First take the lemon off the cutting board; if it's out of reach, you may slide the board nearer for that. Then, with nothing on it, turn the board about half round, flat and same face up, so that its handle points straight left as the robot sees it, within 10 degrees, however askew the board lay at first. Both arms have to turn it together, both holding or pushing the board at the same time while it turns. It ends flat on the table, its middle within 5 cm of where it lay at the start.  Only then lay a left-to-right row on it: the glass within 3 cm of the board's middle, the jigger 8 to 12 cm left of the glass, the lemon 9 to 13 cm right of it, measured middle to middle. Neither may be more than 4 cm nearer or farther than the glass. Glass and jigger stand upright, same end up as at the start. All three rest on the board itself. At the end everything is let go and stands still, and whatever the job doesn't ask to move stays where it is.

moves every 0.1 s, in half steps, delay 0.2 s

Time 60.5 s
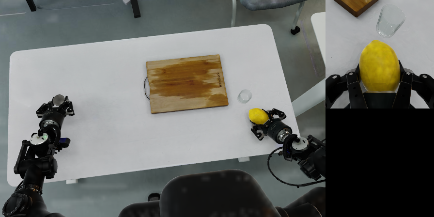C573 R597796332471572563572473564063e624698258 L397777347495558581400499494047e408706242

L500500500500500500489
R500484500 L500486500
R500470500 L500470500
R502436504 L496436500
R502410504 L494412499
R505436505 L494438499
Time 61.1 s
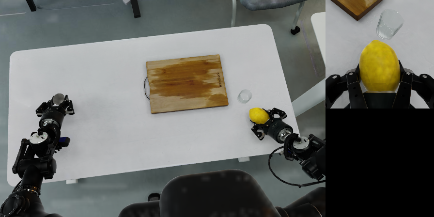C573 R596790332470572562572474564063e626694257 L398772347495559581400500494047e406704240

R506478503 L494478499
L496502496
hold
hold
hold
